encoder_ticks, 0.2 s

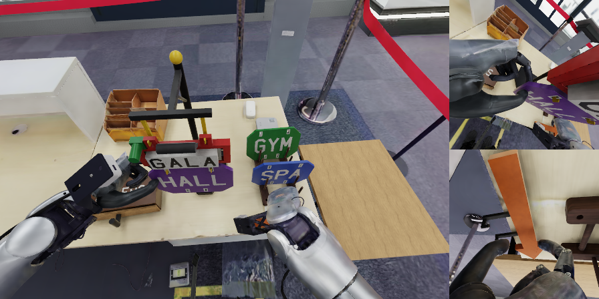R joints -26 -2 36 -72 72 54 33, 399 -196 35, -17 -50 -85, 98 -13 -13, 39, tips 72 93 129, 61 142 130, 38 110 68, 21 117 74, -1 120 70. L joints -35 31 -51 -90 21 4 3, 436 115 248, -1 -93 -37, -100 0 2, 6, tips 54 -122 122, 41 -135 132, 17 -115 74, -1 -124 83, -22 -128 77. Camera 227 -36 638, 58 0 -82, -4 -100 -3
1751,2022,2459,1230,2871,2661,2421,39,72,93,129,61,142,130,38,110,68,21,117,74,-1,120,70,1649,2401,1463,1026,2289,2094,2078,6,54,-122,122,41,-135,132,17,-115,74,-1,-124,83,-22,-128,77

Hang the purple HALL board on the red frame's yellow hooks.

1751,2022,2459,1230,2871,2661,2421,43,72,94,129,60,141,130,38,110,68,21,117,74,-1,120,70,1651,2401,1462,1027,2288,2094,2077,0,54,-122,122,41,-135,132,17,-115,74,-1,-124,83,-22,-128,77
